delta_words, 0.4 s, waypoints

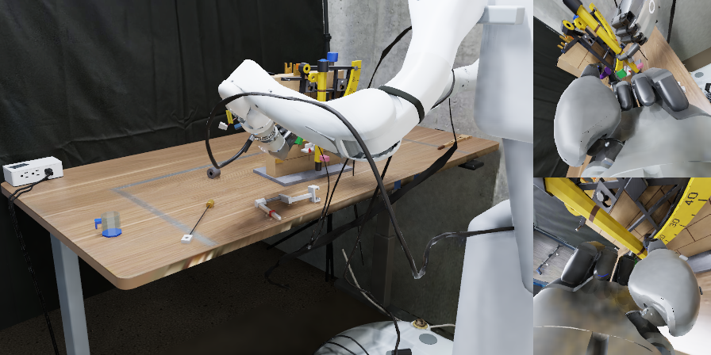R 143 327 1434, -56 -8 82, 83 0 56, 19, tips -78 -148 222, -76 -176 223, -38 -138 130, -17 -140 127, 0 -149 119. L 46 289 1321, 59 -29 75, 13 95 27, 12, tips -51 160 216, -53 182 218, -22 149 125, -2 151 121, 15 158 110. Camera 496, 0 32 95, 100 0 0

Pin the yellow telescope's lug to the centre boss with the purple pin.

R left 7 up 1 away 10 tipaway 0 close 19t500500500i500500500 L right 0 tipaway 0 close 12t500500500i500500500l500500500
